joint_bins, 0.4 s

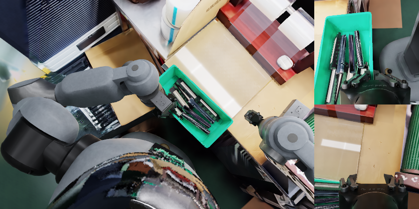R joints 22 24 -77 136 148 -7 75, 335 -220 163, 27 -4 -96, -17 -98 -1, 70. L joints 66 -51 5 -130 38 37 83, 233 32 74, 2 -44 -90, -96 26 -14, 7. Camera 82 20 998, 17 10 -98, 50 -87 0

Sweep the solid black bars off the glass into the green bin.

128 128 128 128 128 128 128 174 98 120 141 152 118 134 124 1
